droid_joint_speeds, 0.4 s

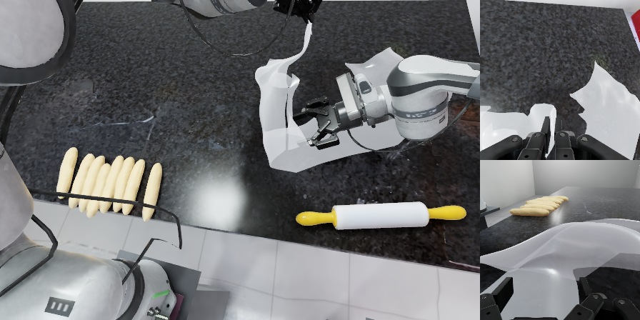R joints 132 -78 -120 -113 5 137 -117, 489 15 52, -29 90 -33, 95 31 0, 81. L joints 4 31 -26 -99 -11 155 0, 731 31 220, 35 -40 -85, -19 -91 36, 9. Camera 78 -15 717, 39 22 -89, 24 -96 -13

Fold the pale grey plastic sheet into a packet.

[0.00, 0.00, 0.00, 0.00, 0.00, 0.00, 0.00, 0.09, -0.01, 0.00, 0.01, 0.00, -0.02, 0.00, 0.01, 1.00]
